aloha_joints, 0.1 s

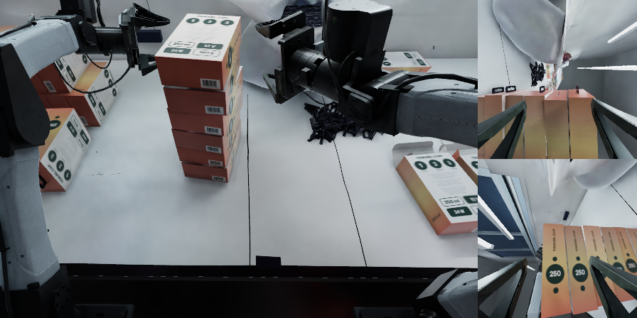R joints 33 83 62 13 -2 83, 397 -44 312, 81 57 -14, -5 -17 -98, 93. L joints 4 129 118 -25 75 -50, 542 186 267, 28 -95 -15, -4 -17 99, 93. Camera -81 0 550, 66 2 -75, 1 -100 -1
[0.070, 2.245, 2.056, -0.434, 1.312, -0.873, 0.95, 0.581, 1.450, 1.082, 0.226, -0.037, 1.449, 0.95]

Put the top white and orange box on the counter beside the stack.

[0.078, 2.076, 1.754, -0.111, 1.304, -1.076, 0.94, 0.581, 1.450, 1.082, 0.226, -0.037, 1.449, 0.94]
